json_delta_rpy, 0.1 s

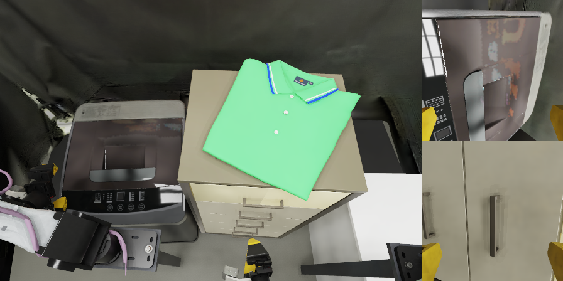R 31 16 -249, 91 21 -36, 37 2 93, 90. L 167 594 -127, 71 6 -70, 70 9 71, 94. Camera -33 108 581, 46 5 -89, 6 -100 -3

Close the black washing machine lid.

{"right": {"position": {"x": -0.8, "y": -0.1, "z": 0.5}, "rotation": {"roll": -0.1, "pitch": 0.1, "yaw": 0.0}, "grip": 1.00}, "left": {"position": {"x": -0.3, "y": -0.2, "z": -0.1}}}
